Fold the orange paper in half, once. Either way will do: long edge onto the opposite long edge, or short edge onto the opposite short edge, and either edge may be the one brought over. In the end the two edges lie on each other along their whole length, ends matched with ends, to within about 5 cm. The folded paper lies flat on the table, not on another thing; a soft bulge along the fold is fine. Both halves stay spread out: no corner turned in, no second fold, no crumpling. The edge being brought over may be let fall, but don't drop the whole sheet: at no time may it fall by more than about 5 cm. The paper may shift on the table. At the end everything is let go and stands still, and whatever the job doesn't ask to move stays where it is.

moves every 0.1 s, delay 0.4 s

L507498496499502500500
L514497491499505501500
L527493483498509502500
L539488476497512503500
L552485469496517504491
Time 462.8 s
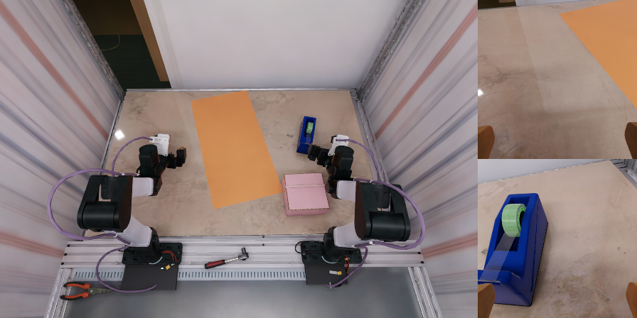C560 R583718386507543590598511487093 L428721391511549586599502486093

L557487463494519505491
L558493457492519507489
L557498455490519508494
L555499455490520509490
L554497458491520509493
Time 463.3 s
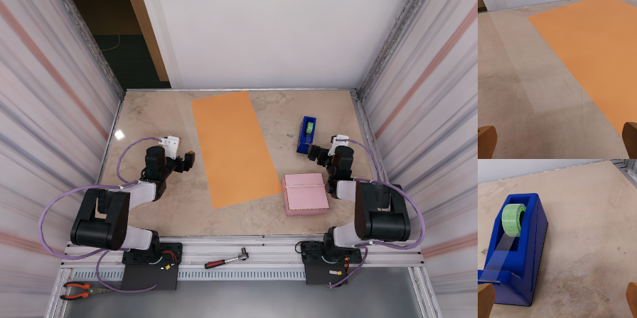C560 R583718386507543590598511487093 L447715382528551581594503466083

L556491462493520508489
L558487464494521507492
L557489464494522507488
L556493465493523507492
L552503466492524508494
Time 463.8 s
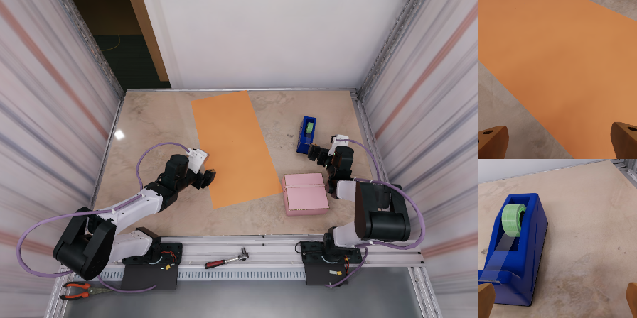C560 R583718386507543590598511487093 L469716365544563564580505440069

L550507466492526508500
L546511468492528507500
L545512469492530506500
L537514474492529505500
L532516476493527504500
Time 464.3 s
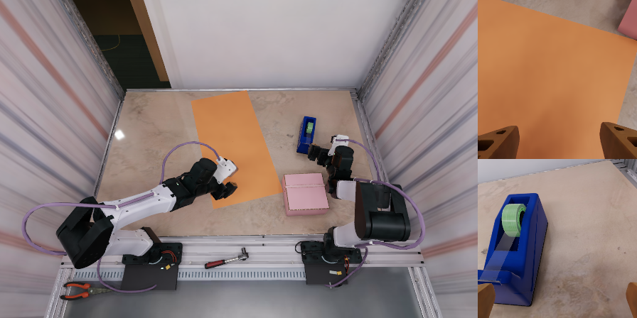C560 R583718386507543590598511487093 L493716349556573541555505417056

L524521480495520502500
L520527483497514500500
L516527488499509498500
L513526493501506496500
L510522495501505496500
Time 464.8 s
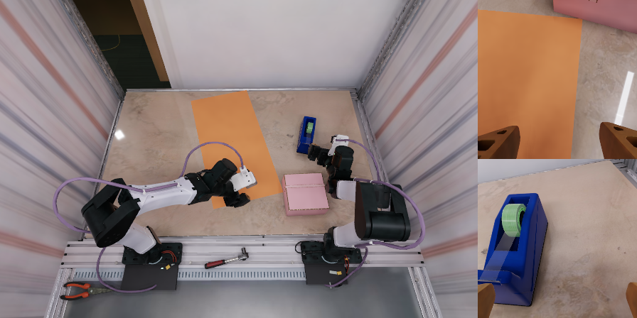C560 R583718386507543590598511487093 L503726342557581518530500405056

L511516497501504495500
L512510498502504495500
L511508497502504495500
L510505496501504496500
L508504495500504497500
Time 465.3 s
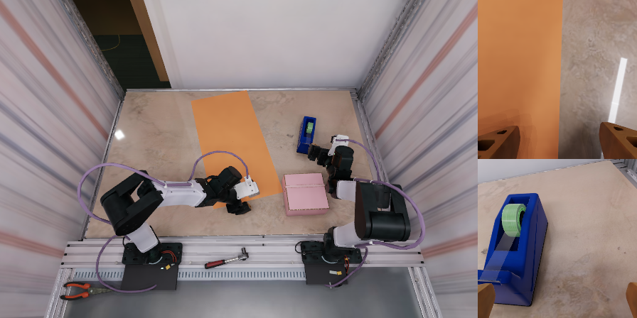C560 R583718386507543590598511487093 L504737340555582515528498404056

L506503494499504498500
L505503493499504499500
L504503493499504499500
L504503493499504499500
L504503493499504499500
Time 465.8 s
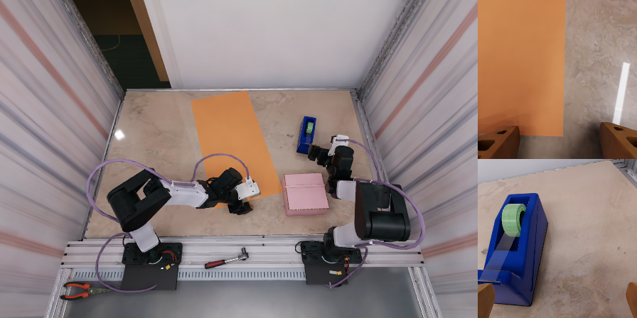C560 R583718386507543590598511487093 L506738341558580516527500404056

L504503493499504499500
L504503493499504499500
L504504493499504499500
L503503493499503499500
L501503494
L499503495
L498503496
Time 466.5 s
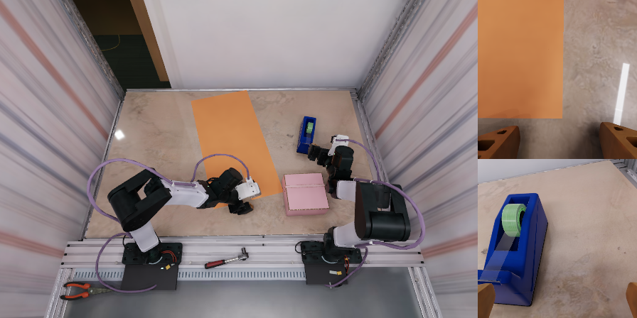C560 R583718386507543590598511487093 L507738341559579516526500403056

L498504496
L498504496
L498504496
L498503496
L498504496
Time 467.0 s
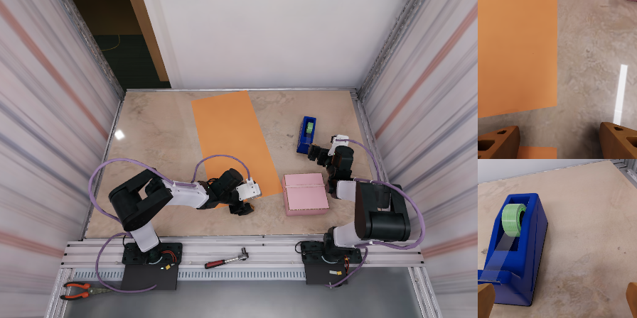C560 R583718386507543590598511487093 L508738340561578515525500403056

L498503497
L498504497
L498503497
L498506497
L498509497
L498511497
L497511497498500503460
L495511496498500503460
L493511496497499505463
L492511495497499505483
L491511495497499505492
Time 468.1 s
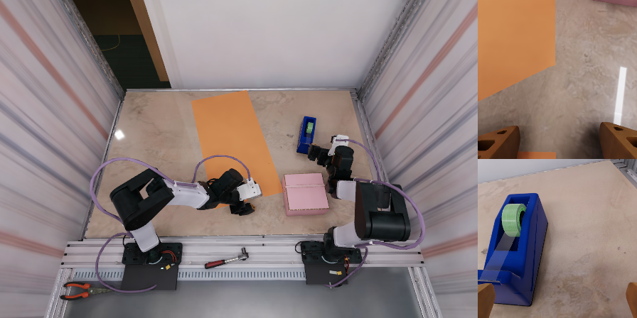C560 R583718386507543590598511487093 L509738341563576515523500403027

L491511495497499505492
L491511495497499505492
L491511495497499505492
L491511495497499505492
L492511495497499505492
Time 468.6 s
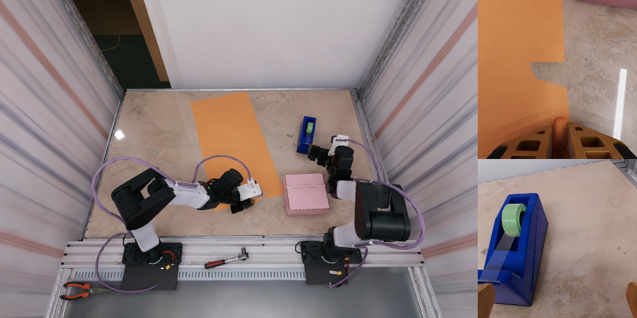C560 R583718386507543590598511487093 L509738341563576515523500403009

L492511495497499505492
L492511495497499505492
L492511495497499505492
L492511495497499505492
L492511495497499505492
L492511495497499505492
L492511495497499505492
L492511496497499505492
L492511495497499505492
L492511495497499505492
L492511495497499505492
L492511496497499505492
L491502492498499505492
L490492489499499505492
L488477483500499505492
L486462478501499505492
L487443477503498503492
L490427482506496501492
L492418487507495500492
L494412492508494500492
L494409498508494500492
L491410500508494500492
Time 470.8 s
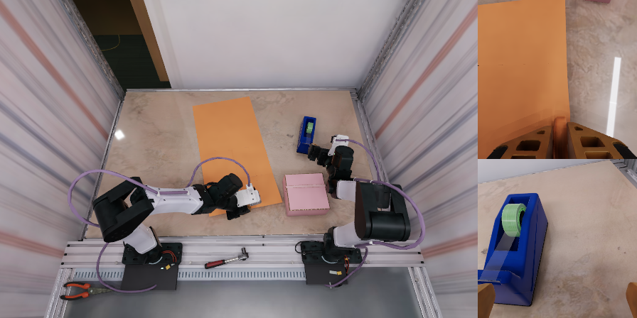C560 R583718386507543590598511487093 L504728330558580513519502402009

L489411506508494501492
L488411510509494501492
L486411517510495501492
L484413523510496501492
L481423534510497502492
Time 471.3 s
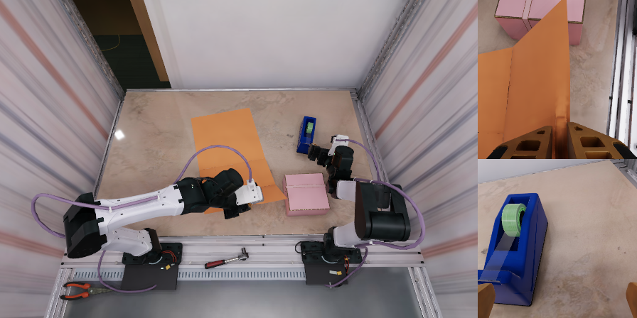C560 R583718386507543590598511487093 L505698326558580519519509402009

L478432544510497504492
L474441553510497504492
L474445555510499503492
L474457559509501502492
L475467561509503501492
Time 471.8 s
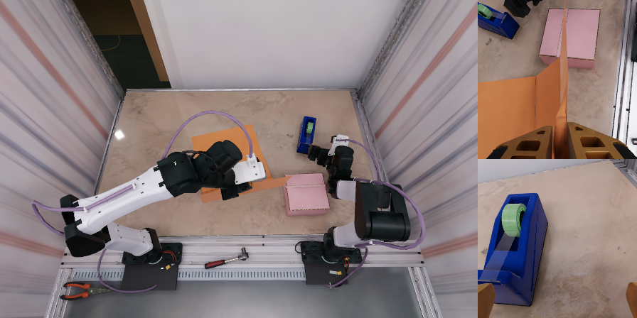C560 R583718386507543590598511487093 L503666338556578530523520405009

L476484562507504500492
L479494562506505499492
L482505558505506497492
L486511557504506495492
L490518553503505492492
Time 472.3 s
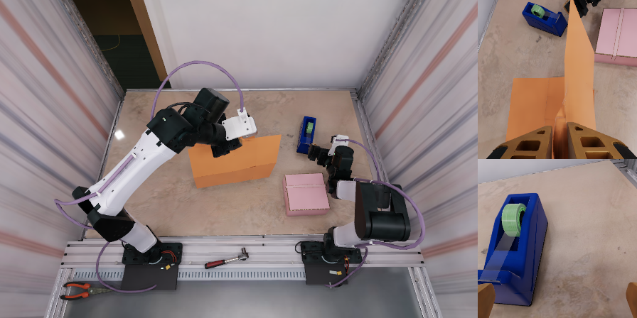C560 R583718386507543590598511487093 L496658363550578537526527407009

L493525552502504491492
L496531546500504490492
L497532543498503490492
L498527540498503490492
L498523539499502491492
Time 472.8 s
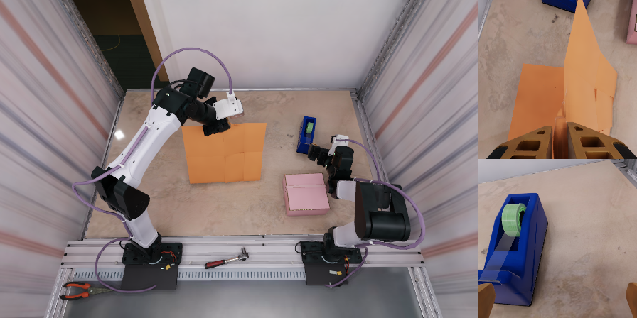C560 R583718386507543590598511487093 L487675385549582529524519405009

L498516535500502491492
L498509534501501491492
L499499531503501491492
L499492530505501492492
L500486525507501492492
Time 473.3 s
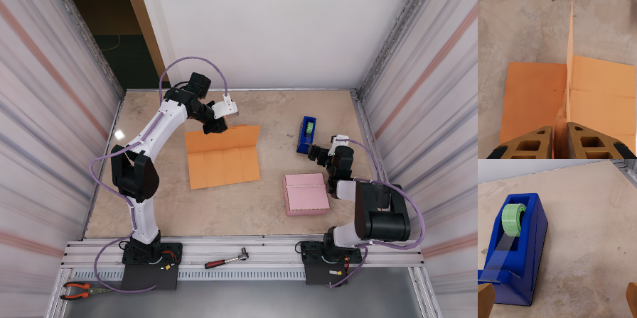C560 R583718386507543590598511487093 L485695395552584517524504403009

L500485522507501493492
L500484517506500494492
L500483516506500495492
L500482515507500495492
L500482514507500496492
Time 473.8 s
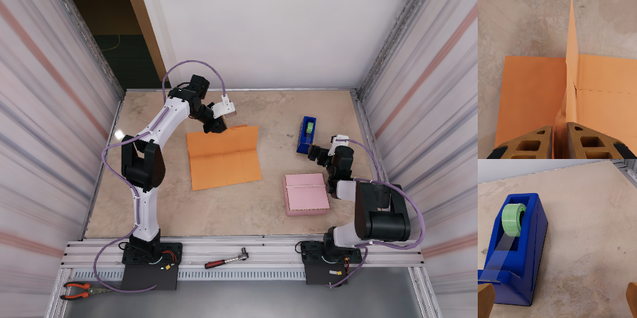C560 R583718386507543590598511487093 L484702401555582512524499403009

L499482513507500496492
L499482513506500496492
L499482513506500496492
L499482513506500496492
L499482513506500496492
L499482513506500496492
L499484510505499496492
L499486508505499497492
